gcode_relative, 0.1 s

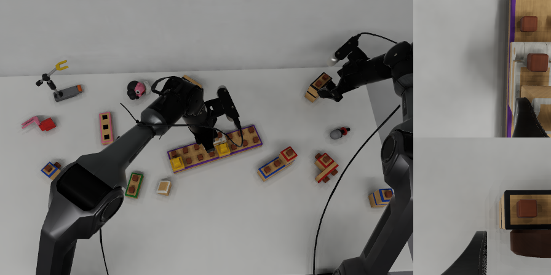R 514 -376 88, 35 33 -87, 67 -74 -1, 86. L 379 -28 84, 7 -23 -97, -97 -26 0, 31. Camera 5 1 853, 43 -3 -90, -6 -100 1

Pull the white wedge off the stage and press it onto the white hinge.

T1 G91 G1 X0.0 Y0.0 Z0.0 A0.0 B0.0 C0.0 S86.6
T2 G91 G1 X0.4 Y0.5 Z-1.3 A-0.2 B0.0 C0.1 S19.6
